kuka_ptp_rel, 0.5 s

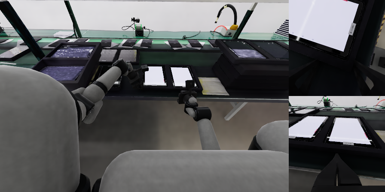R joints 22 9 -2 -129 0 37 -5, 569 -181 8, 93 9 -36, 9 -100 0, 0. L joints -35 19 -27 -77 -18 34 -69, 642 89 15, 17 -46 -87, -96 -29 -4, 90. Torso joints 549. Base. Camera 65 61 499, 69 0 -72, 0 -100 1

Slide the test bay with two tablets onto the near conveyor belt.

R: PTP_REL {A1 -2.66, A2 -0.45, A3 -0.17, A4 2.87, A5 0.10, A6 0.27, A7 0.16}
L: PTP_REL {A1 -0.61, A2 -0.63, A3 1.04, A4 2.96, A5 -0.45, A6 -2.25, A7 -0.40}
L: GRIP(89.4)
